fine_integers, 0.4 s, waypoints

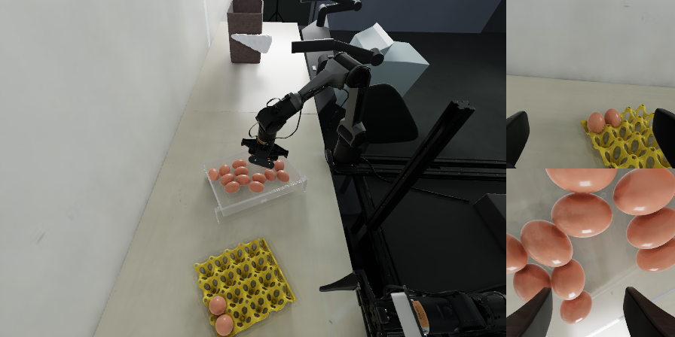R 321 -215 106, 6 -27 -96, 97 -22 12, 54. L 185 309 224, 99 8 -12, 9 -99 5, 98. Camera 330 399 736, 3 -66 -75, -100 -5 0
32101,-21486,10597,22729,17855,-1764,5377,18495,30929,22373,-23366,-1594,-20675,9820

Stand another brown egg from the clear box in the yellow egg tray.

31435,-23958,8965,23162,18575,-3822,5433,18497,30925,22370,-23371,-1599,-20679,9820
